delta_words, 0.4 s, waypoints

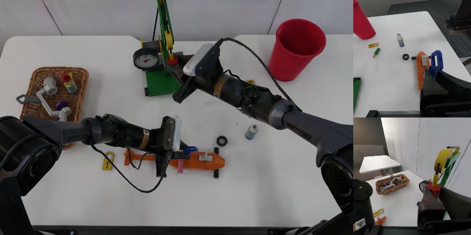R -17 567 415, -79 19 59, 60 -2 80, 25. L 12 747 245, 78 62 -4, -8 4 -100, 17. Camera 853, -1 90 43, 100 2 0

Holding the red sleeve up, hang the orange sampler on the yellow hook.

R up 20 tipaway 0 close 25 L left 1 up 23 away 1 tipaway 0 close 17
